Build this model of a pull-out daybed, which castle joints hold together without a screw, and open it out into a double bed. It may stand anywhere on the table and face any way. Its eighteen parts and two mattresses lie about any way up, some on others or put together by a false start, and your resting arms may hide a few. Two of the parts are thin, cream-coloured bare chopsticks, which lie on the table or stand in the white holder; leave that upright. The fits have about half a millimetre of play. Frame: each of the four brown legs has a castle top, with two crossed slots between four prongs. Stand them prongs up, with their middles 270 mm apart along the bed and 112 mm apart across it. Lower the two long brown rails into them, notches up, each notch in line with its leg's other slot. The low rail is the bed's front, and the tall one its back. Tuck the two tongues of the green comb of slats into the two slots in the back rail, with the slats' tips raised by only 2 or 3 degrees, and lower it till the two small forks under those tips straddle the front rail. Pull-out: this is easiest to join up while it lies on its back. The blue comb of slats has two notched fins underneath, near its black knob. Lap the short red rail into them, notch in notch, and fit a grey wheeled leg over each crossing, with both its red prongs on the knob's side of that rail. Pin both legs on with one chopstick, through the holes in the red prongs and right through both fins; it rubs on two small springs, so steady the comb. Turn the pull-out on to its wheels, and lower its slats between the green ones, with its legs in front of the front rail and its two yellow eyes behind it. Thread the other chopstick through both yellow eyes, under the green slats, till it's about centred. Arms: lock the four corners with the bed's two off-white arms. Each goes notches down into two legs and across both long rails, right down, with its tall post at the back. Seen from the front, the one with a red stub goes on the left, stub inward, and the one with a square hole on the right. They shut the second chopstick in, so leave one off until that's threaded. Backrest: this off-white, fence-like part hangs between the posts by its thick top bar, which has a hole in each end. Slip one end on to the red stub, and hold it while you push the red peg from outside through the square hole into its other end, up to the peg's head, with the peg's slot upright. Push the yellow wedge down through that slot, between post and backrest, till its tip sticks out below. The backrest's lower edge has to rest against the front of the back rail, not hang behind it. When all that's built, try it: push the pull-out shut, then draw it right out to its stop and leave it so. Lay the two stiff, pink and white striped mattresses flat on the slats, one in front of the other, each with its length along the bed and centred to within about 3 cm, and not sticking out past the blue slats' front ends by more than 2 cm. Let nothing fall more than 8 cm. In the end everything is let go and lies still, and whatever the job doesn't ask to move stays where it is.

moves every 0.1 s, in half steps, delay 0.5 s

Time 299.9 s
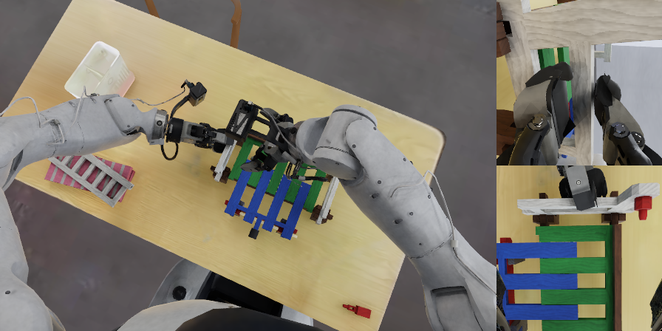C576 R498677303442578524540501591120e580634224 L488697311596525486524404489016e395620280

hold
hold
hold
hold
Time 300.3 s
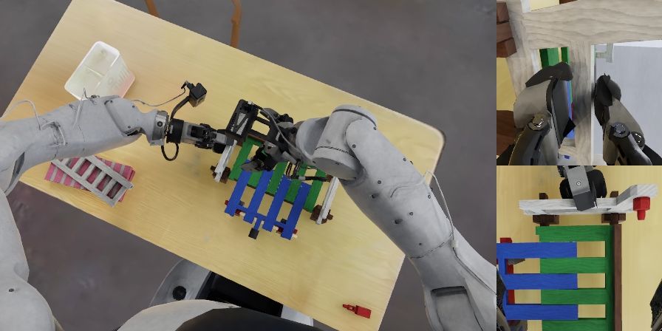C576 R498677303442578524540501591120e580634224 L488698311596525486524403489016e394622279

L500504500
L500506500
L500508500
L500508500
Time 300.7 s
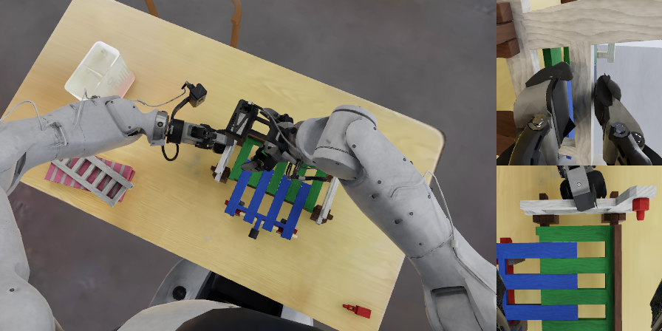C576 R498677303442578524540501591120e580634224 L488698311596525486524404489016e395623279

L500508500
L500506500e496514492
Le494512490
hold
hold
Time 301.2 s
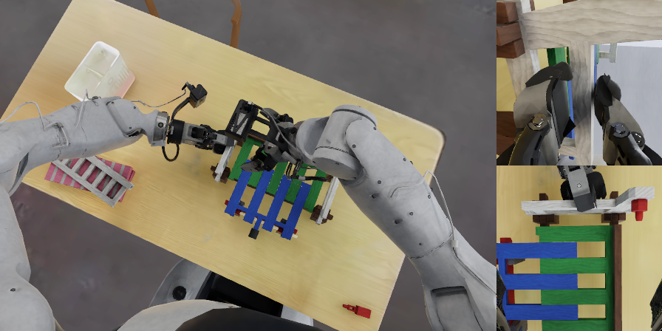C576 R498677303442578524540501591120e580634224 L488700311596526486524404489016e395624279

hold
hold
L500502500500500500514
L500502500500500500511
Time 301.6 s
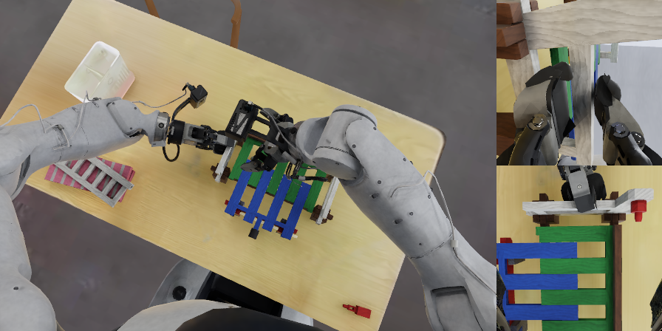C576 R498677303442578524540501591120e580634224 L488700311596525486524403489016e395625278

L498502500500500500509
L500498500
hold
hold
L494496500
